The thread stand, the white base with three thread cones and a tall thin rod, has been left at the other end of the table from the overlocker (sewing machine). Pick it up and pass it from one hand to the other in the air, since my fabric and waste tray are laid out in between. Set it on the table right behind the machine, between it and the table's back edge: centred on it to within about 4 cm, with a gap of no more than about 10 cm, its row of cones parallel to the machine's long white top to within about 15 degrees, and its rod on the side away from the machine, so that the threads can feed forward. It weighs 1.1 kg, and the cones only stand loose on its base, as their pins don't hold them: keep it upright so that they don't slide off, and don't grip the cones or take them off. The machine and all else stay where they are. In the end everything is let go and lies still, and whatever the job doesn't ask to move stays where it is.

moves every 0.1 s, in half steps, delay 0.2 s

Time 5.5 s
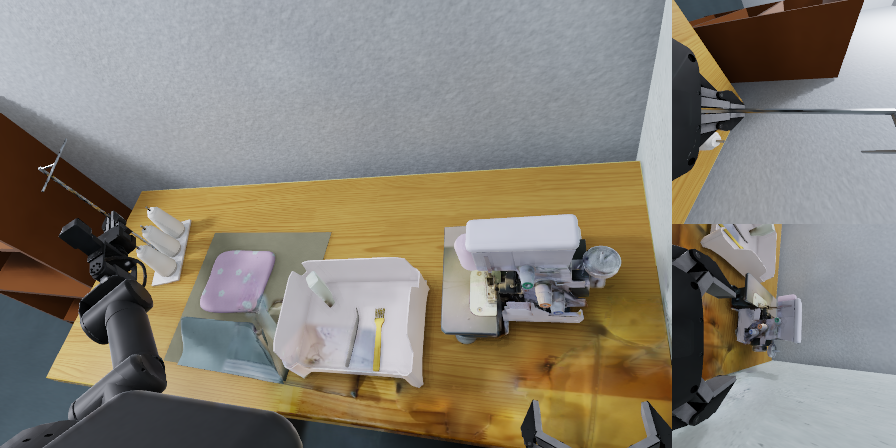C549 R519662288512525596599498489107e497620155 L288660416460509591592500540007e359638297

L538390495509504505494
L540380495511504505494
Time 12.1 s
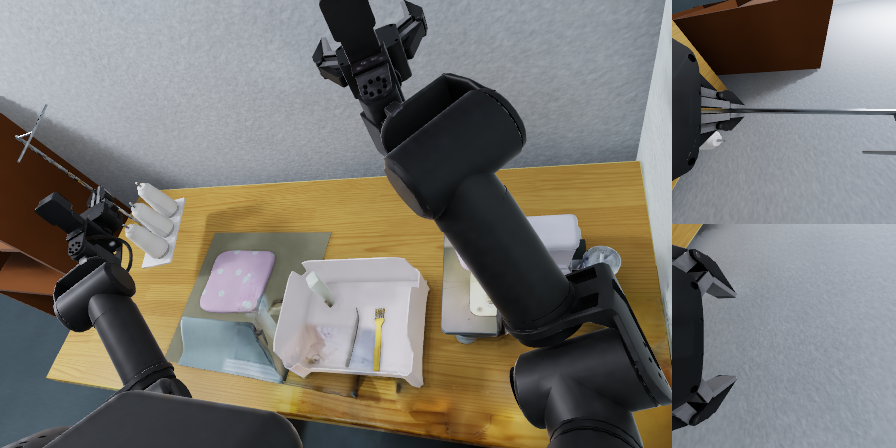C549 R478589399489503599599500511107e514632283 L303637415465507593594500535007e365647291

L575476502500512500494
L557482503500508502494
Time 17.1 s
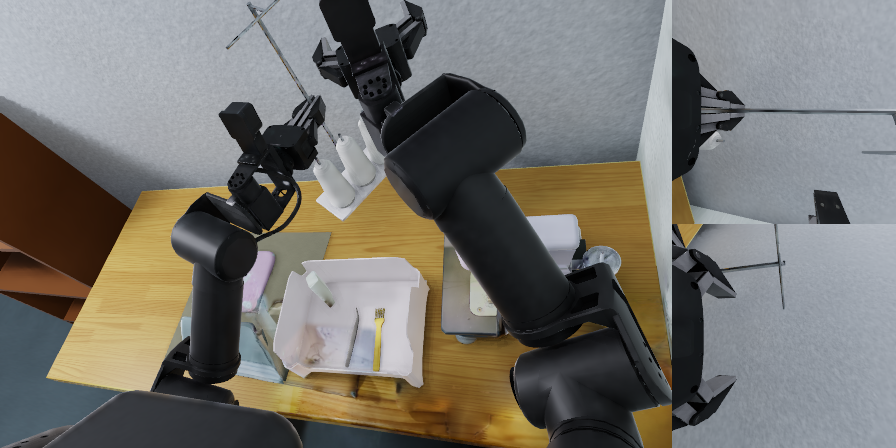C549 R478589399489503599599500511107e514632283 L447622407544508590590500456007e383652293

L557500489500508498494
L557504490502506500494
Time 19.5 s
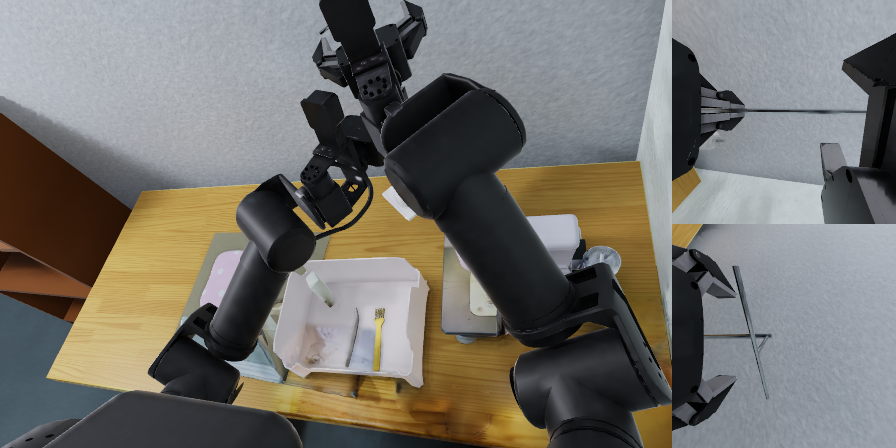C549 R478589399489503599599500511107e514632283 L481625399557508582582500443007e388645301

L504494501
L504496499
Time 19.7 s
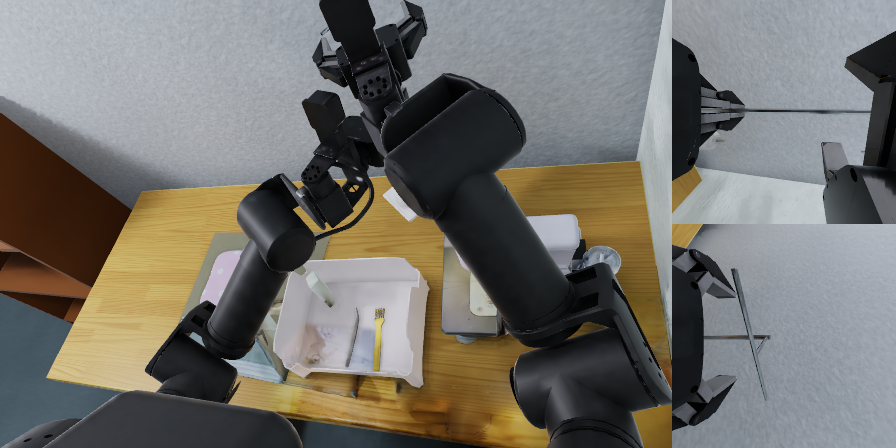C549 R478589399489503599599500511107e514632283 L482625399557508582582500442007e387645302

hold
hold
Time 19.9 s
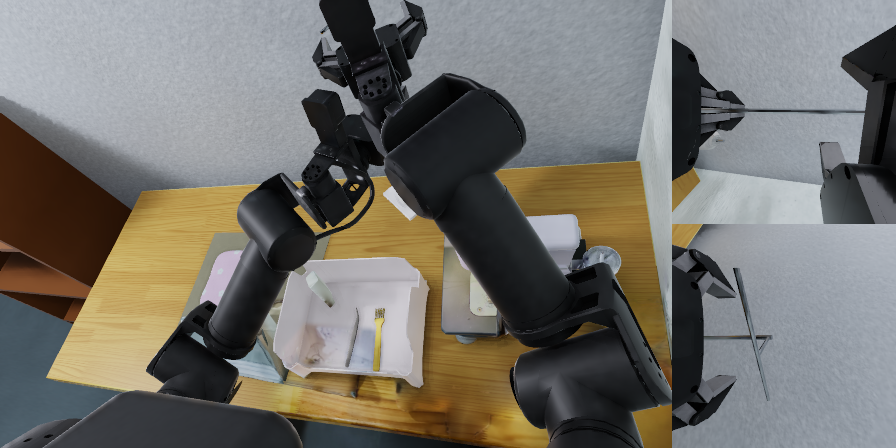C549 R478589399489503599599500511107e514632283 L482625399557508582582500443007e388645302

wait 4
R500500500500500500460
R500500500500500500460
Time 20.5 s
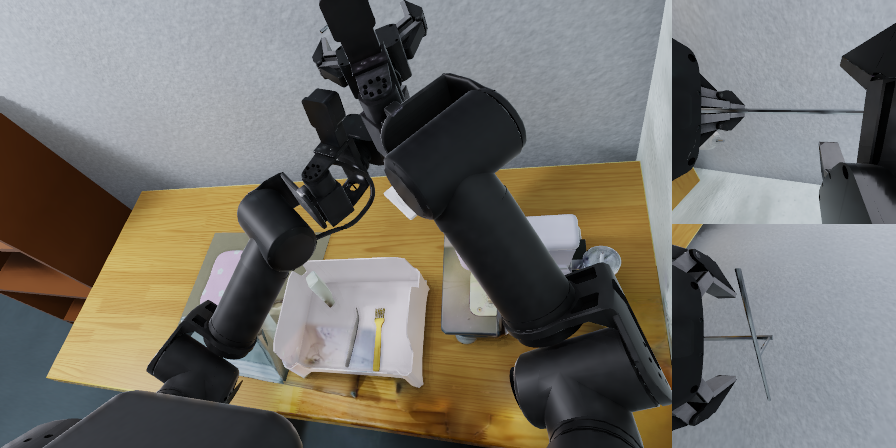C549 R478589399489503599599500511107e514632283 L482624399557508582582500443007e388645302

R500500500500500500460
R500500500500500500460
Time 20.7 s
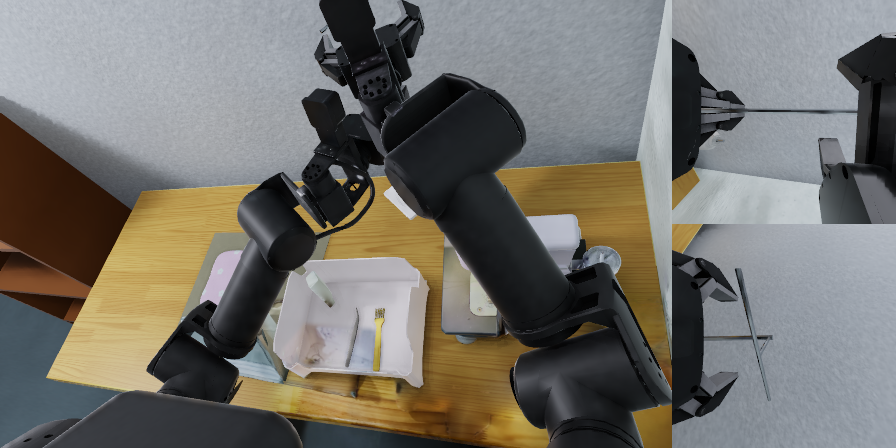C549 R478589399489503599599500511091e514632283 L482624399557508582582500443007e388645302

R500500500500500500460
R500500500500500500460
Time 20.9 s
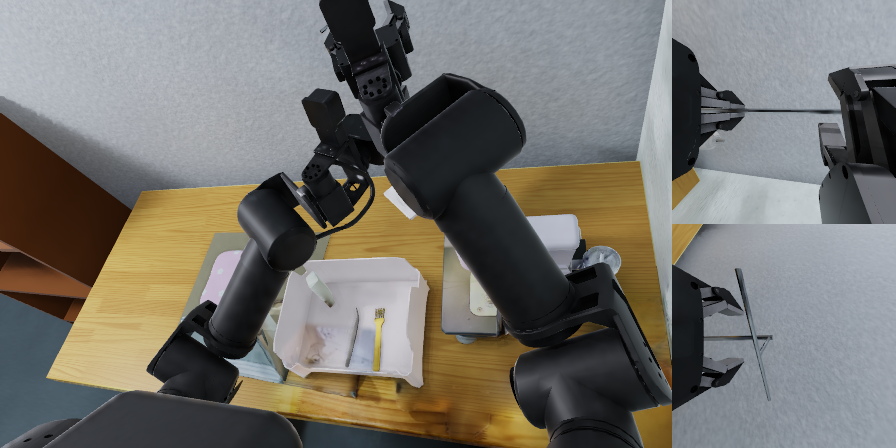C549 R478589399489503599599500511062e514632283 L482624399557508582582500443007e388645302

R500500500500500500460
R500500500500500500472
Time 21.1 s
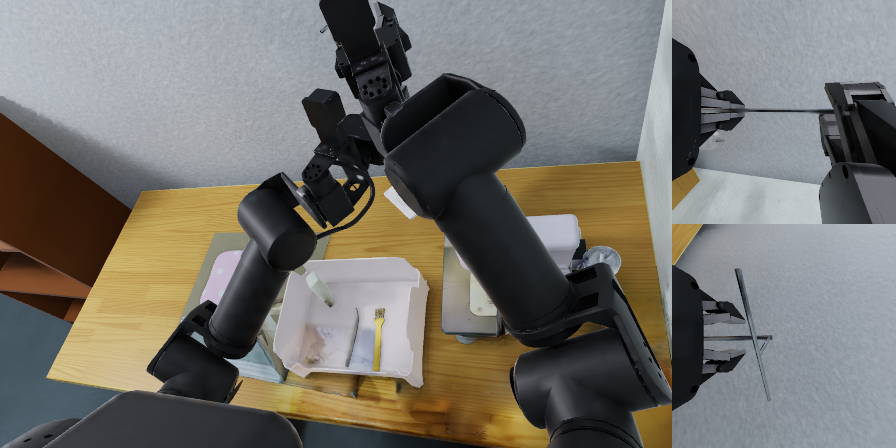C549 R478589399489503599599500511035e514632283 L482625399557508582582500443007e388645302

R500500500500500500488
R498500500500500500494
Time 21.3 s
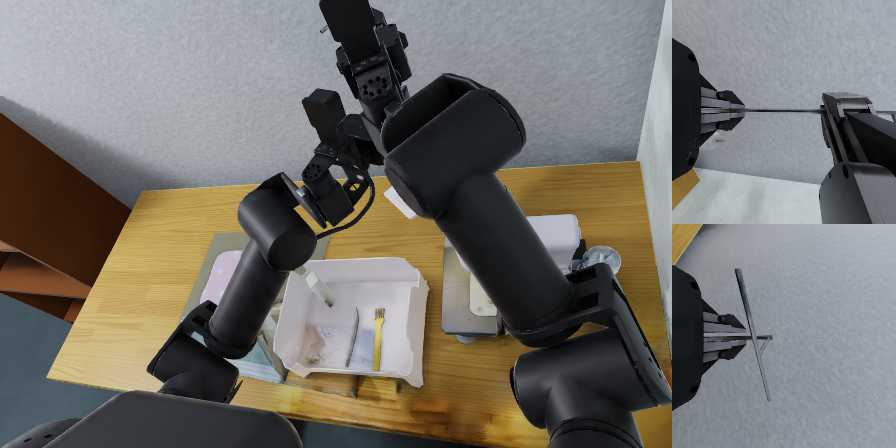C549 R479589399489503599599500511010e514632283 L482625399557508582582500443007e388645302

R498500500500500500494
R498500500500500500494
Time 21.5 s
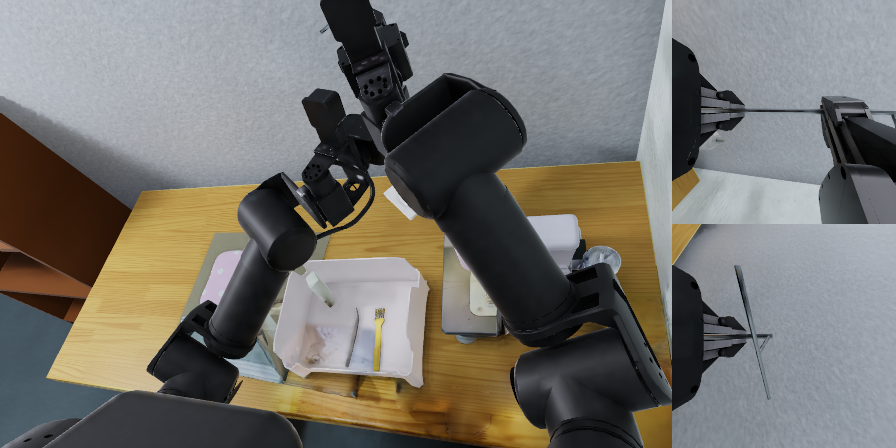C549 R479589400489503599599500511007e514632283 L482625399557508582582500443007e388645302

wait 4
L500500500500500500540
L500500500500500500540
R500494498 L500512500498500502540
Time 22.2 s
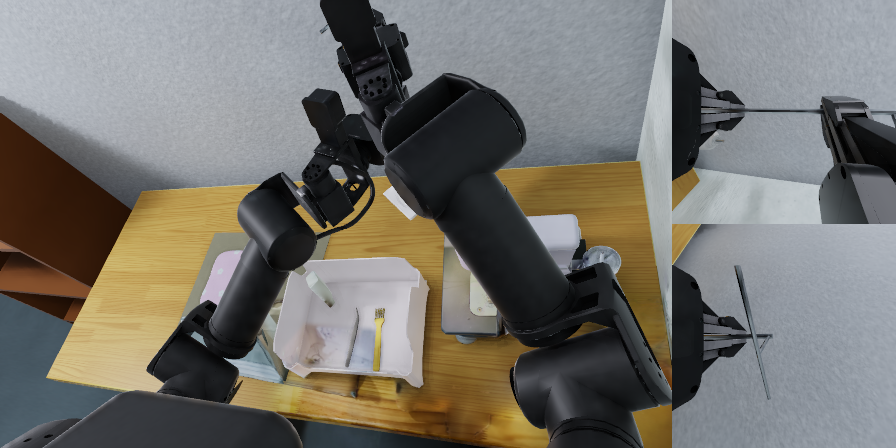C549 R479589400489504599599500511007e514632283 L482624399557507582582500443010e388645302

R508476499 L500528500497500504521
R508478499 L500524500497500504509
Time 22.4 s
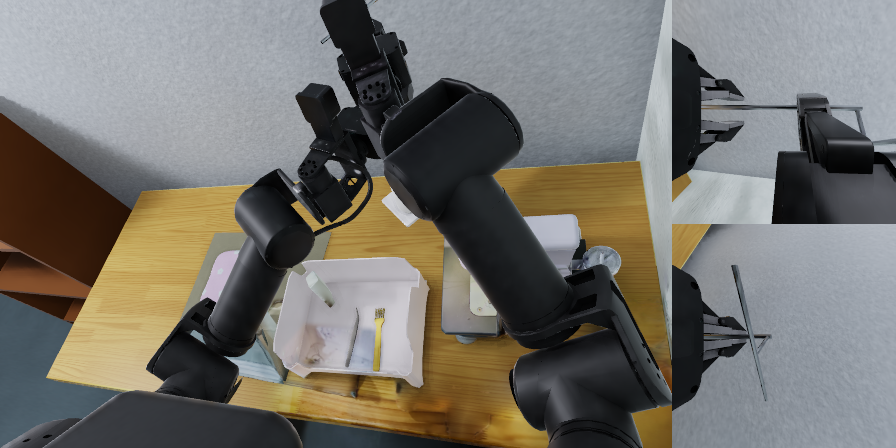C549 R478592400488507599599499512007e514633283 L482620399557504582582500443039e388644303

R504484499 L500514500
R502492500 L498508500
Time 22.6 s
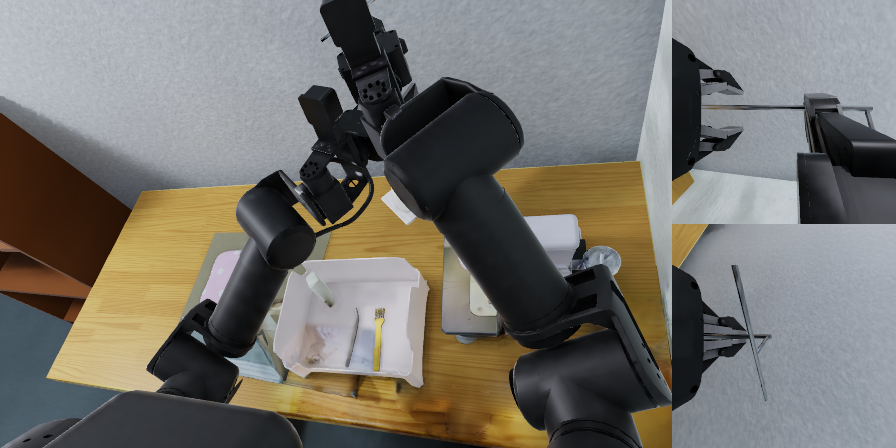C549 R478591400489505599599500511007e514633283 L482622399557506582582500443052e388644302

R502496500 L500504500
L500504500
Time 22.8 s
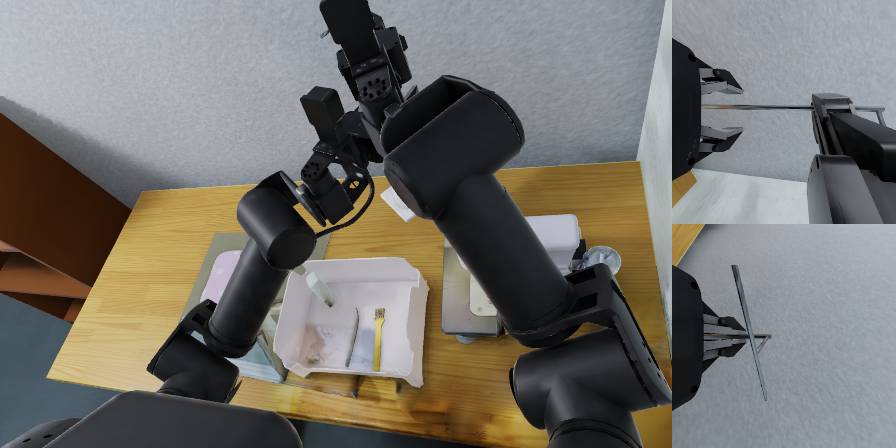C549 R478590400489505599599500511007e514633283 L482623399557506582582500442054e388644302

L486500488
L475500477500496500500
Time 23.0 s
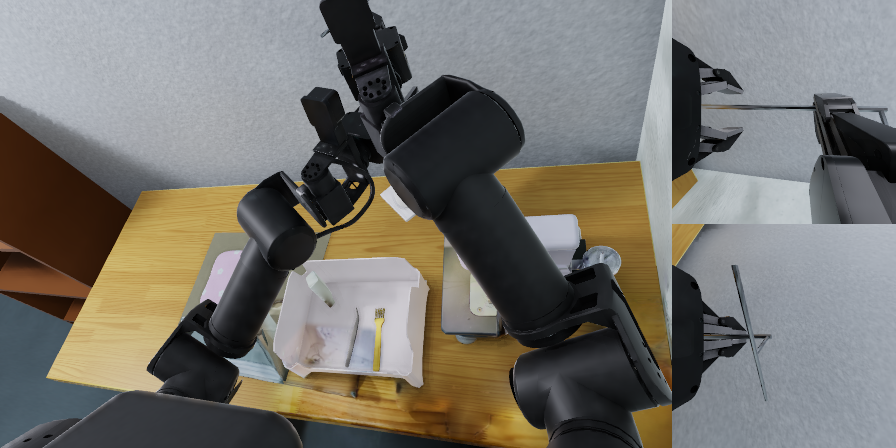C549 R478590400489504599599500511007e514632283 L482623399557507582582500442054e388645302

R510500501500506500494 L464498468500494500505
R522500499500512500494e528490500 L463496461500496498505
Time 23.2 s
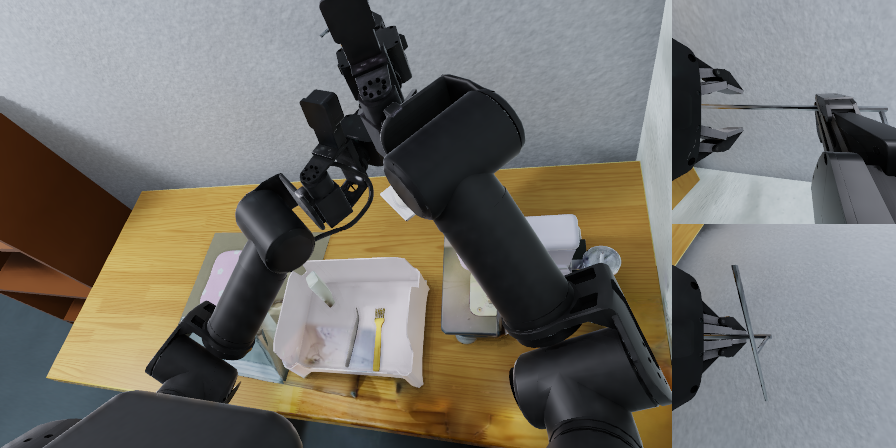C549 R478590400489504599599500511007e514632283 L481624398557507582582500443054e387645301

R540504499500524500494e530490500 L461496465500496498505
R555508501500532498494 L466498468
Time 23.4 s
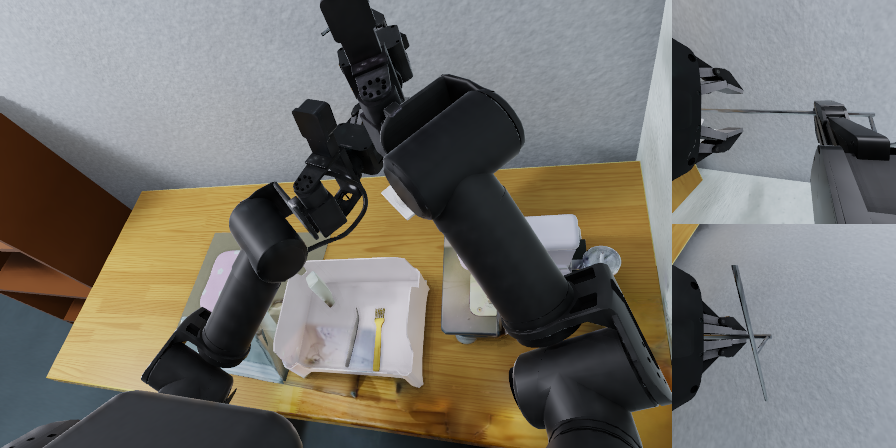C549 R480589400492504600600500508007e515632283 L477624394555507583583500444056e384647299

R561510500498536498494 L470496472500498500500
R561512500498536500494 L470496474502496500500
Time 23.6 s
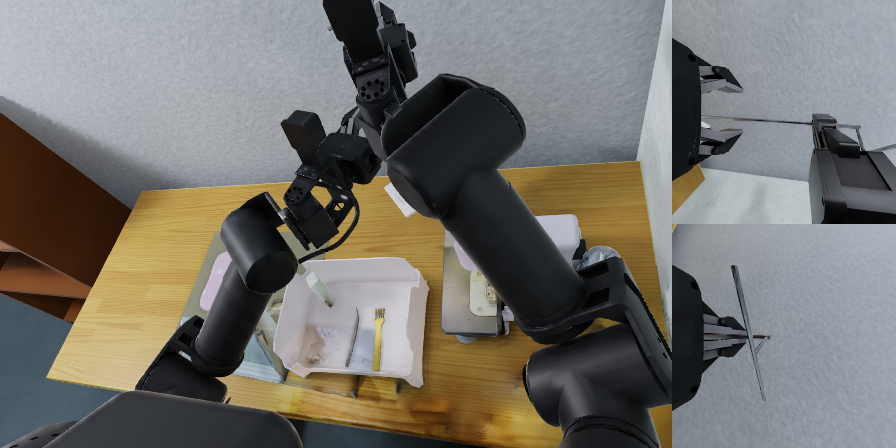C549 R485589399502503600600500498007e517631283 L474623391554507584584500445059e380648297

R561516500496536501494e509490505 L475496477
R564518500496536501494e517484508 L477498479
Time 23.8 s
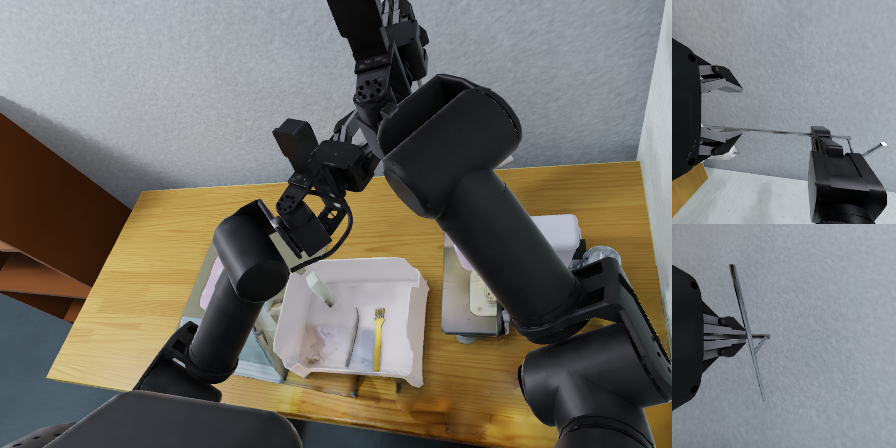C549 R492588399516503599599500484007e516631283 L471623388554507584584500446059e378649295

R563514500497536496494 L480496483500498500500
R564512500500538498494 L482498482
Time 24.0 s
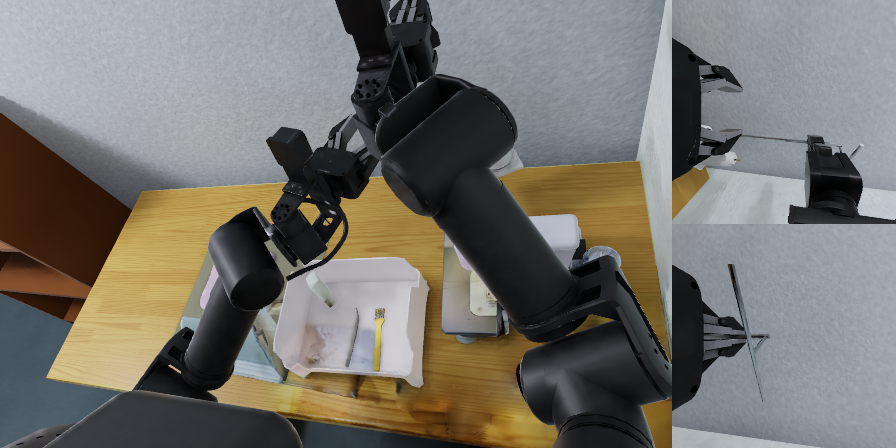C549 R499590399529504596596501471007e516631284 L468623386553507584585500447059e376650293

R560526498498536498494 L486498484500498500505
R558538496498534500494e515490504 L484498488500498500505
